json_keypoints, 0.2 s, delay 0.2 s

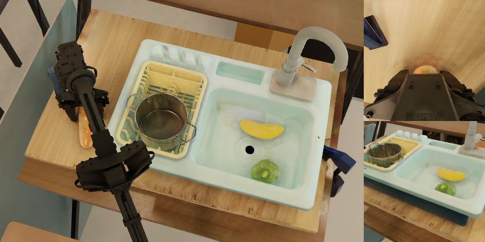R 317 291 -15, -27 -12 -96, 39 -92 1, 46. Camera 4 -12 768, 41 13 -90, 30 -95 0
{"arm": {"points": [348.9, 304.9, 100.1, 303.9, 320.9, -14.7, 329.3, 260.5, -14.4]}}

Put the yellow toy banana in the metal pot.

{"arm": {"points": [345.9, 284.5, 174.6, 300.9, 295.1, 59.1, 334.2, 238.0, 59.8]}}
